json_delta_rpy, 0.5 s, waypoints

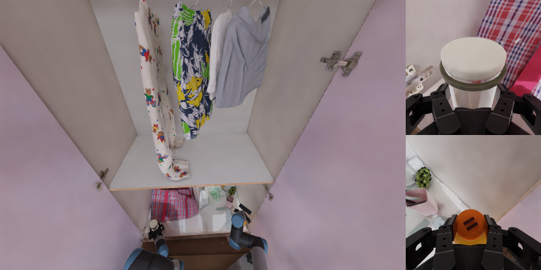R 636 -406 289, 42 -43 -80, -71 -70 0, 38. L 676 367 49, 77 48 -43, 53 -85 -1, 61. Camera 174 -32 1463, 80 -6 -60, -6 -100 1

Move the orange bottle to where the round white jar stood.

{"right": {"position": {"x": -0.1, "y": 0.4, "z": -8.2}, "rotation": {"roll": 0.0, "pitch": 0.2, "yaw": -0.3}, "grip": 0.00}, "left": {"position": {"x": 0.4, "y": -1.3, "z": -9.0}, "rotation": {"roll": 0.0, "pitch": -0.3, "yaw": -0.1}, "grip": 0.25}}
